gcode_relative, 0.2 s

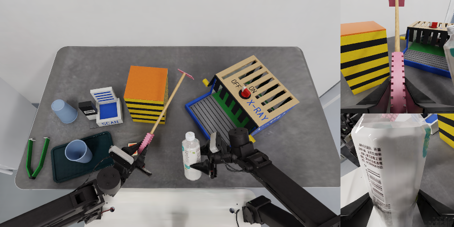R 175 -74 144, -2 92 -38, 87 -18 -47, 59. L 211 103 191, 82 -51 -25, -53 -85 -1, 18. Camera 2 8 893, 43 1 -90, 2 -100 0

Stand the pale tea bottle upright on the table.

T1 G91 G1 X-8.1 Y6.4 Z-4.4 A2.1 B-6.9 C3.7 S18.5
T2 G91 G1 X0.0 Y0.0 Z0.0 A0.0 B0.0 C0.0 S0.0
